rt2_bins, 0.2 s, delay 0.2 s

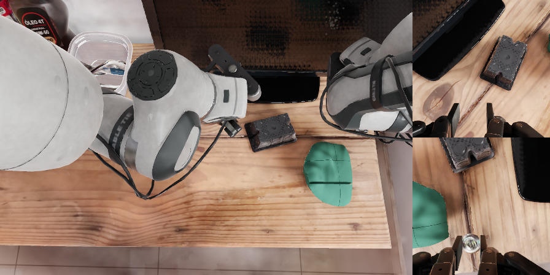R 460 -386 115, -1 -1 -100, 99 -13 0, 24. L 443 -97 165, 22 -32 -92, -77 -64 3, 36. Camera 153 -60 884, 31 1 -95, 1 -100 0

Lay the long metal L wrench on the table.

0 128 128 128 128 128 128 255 129 144 133 133 136 153 154
